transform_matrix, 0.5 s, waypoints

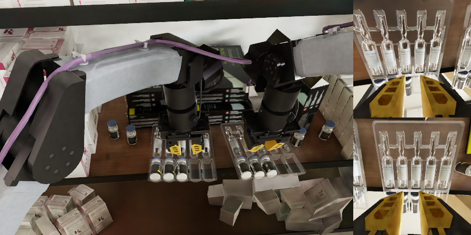R 320 -214 58, 7 1 -100, 6 -100 -1, 23. L 327 -49 54, -4 -10 -99, -8 -99 10, 23. Camera -86 6 569, 70 -6 -71, -8 -100 0
right matrix: 0.996 0.059 0.069 0.320 0.059 -0.998 0.009 -0.214 0.069 -0.005 -0.998 0.058; gripper: 0.023
left matrix: 0.996 -0.084 -0.037 0.327 -0.087 -0.991 -0.101 -0.049 -0.028 0.104 -0.994 0.054; gripper: 0.023

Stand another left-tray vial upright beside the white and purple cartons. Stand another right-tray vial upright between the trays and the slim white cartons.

right matrix: 0.999 0.039 0.004 0.303 0.039 -0.998 -0.044 -0.221 0.003 0.044 -0.999 0.060; gripper: 0.022
left matrix: 0.990 -0.076 -0.122 0.312 -0.085 -0.994 -0.070 -0.039 -0.115 0.079 -0.990 0.060; gripper: 0.022
